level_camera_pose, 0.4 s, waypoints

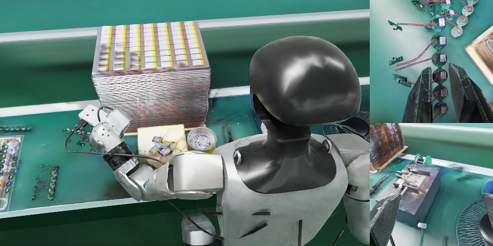R 420 542 435, -46 29 84, 88 4 47, 82. L -234 663 456, -43 86 27, 52 -1 85, 15. Camera 723, 0 79 62, 100 0 0
R605635359454529584588504547082 L441666364457586527552499585015

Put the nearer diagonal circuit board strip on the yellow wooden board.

L445662365460586532560498580008
